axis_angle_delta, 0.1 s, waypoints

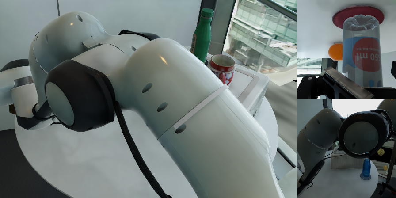R 732 377 82, 74 -45 -50, 52 85 0, 88. Camera -123 217 702, 77 -14 -62, -12 -99 8

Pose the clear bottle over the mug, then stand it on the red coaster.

position: -4.3 1.7 3.5; rotation: 0.13 0.64 -0.75 0.5; gripper: 8.8
